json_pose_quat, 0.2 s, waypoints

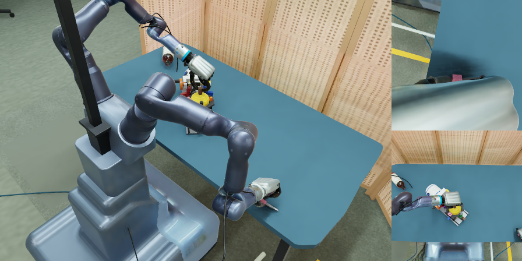R 247 -483 16, 1 2 -100, 97 25 1, 14, tips -9 94 113, -27 108 145, -30 77 98, -43 78 81, -58 81 72. L 408 1 181, -23 -11 -97, 34 -94 2, 18, tips -3 93 113, 16 110 146, 17 78 90, 32 83 76, 51 85 69. Camera -399 -758 994, 52 50 -69, 70 -71 1
{"right": {"position": [0.247, -0.483, 0.016], "rotation": [0.003, -0.613, -0.790, -0.009], "gripper": 0.014, "thumb": [-0.009, 0.094, 0.113], "index": [-0.027, 0.108, 0.145], "middle": [-0.030, 0.077, 0.098], "ring": [-0.043, 0.078, 0.081], "little": [-0.058, 0.081, 0.072]}, "left": {"position": [0.408, 0.001, 0.181], "rotation": [0.034, 0.977, 0.172, -0.124], "gripper": 0.018, "thumb": [-0.003, 0.093, 0.113], "index": [0.016, 0.110, 0.146], "middle": [0.017, 0.078, 0.090], "ring": [0.032, 0.083, 0.076], "little": [0.051, 0.085, 0.069]}}

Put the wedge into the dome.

{"right": {"position": [0.252, -0.471, 0.038], "rotation": [-0.014, -0.597, -0.802, 0.014], "gripper": 0.000}, "left": {"gripper": 0.000, "thumb": [-0.003, 0.093, 0.114], "index": [0.016, 0.109, 0.145]}}
